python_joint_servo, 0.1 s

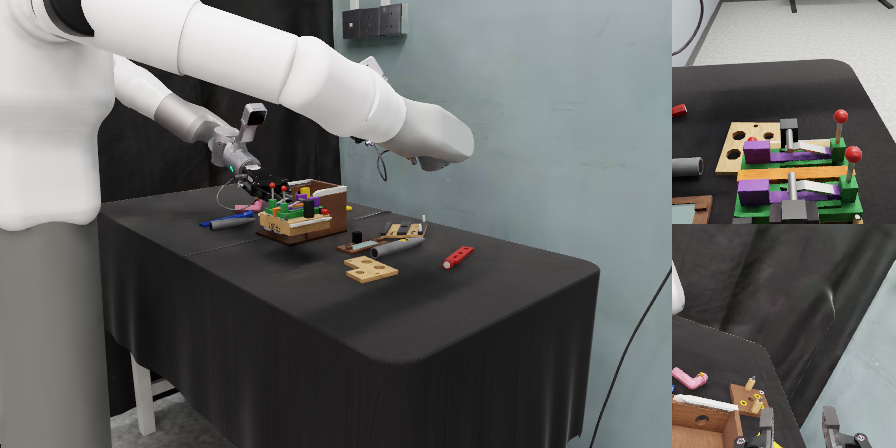R joints 68 39 -88 -49 71 -48 57, 560 -107 265, 22 97 7, 85 -23 48, 34. L joints -75 34 113 -76 -66 -20 -36, 408 -48 116, -1 -95 -32, -100 1 0, 16. Camera -209 -975 360, 61 75 -26, 77 -63 -1
right.servo_j([1.185, 0.677, -1.530, -0.860, 1.241, -0.846, 0.987])
right.gripper.move(0.034)
left.servo_j([-1.305, 0.594, 1.969, -1.330, -1.153, -0.343, -0.628])
left.gripper.move(0.016)

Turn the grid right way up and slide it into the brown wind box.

right.servo_j([1.184, 0.678, -1.529, -0.861, 1.240, -0.845, 0.988])
left.servo_j([-1.313, 0.611, 1.967, -1.353, -1.161, -0.336, -0.624])
left.gripper.move(0.000)
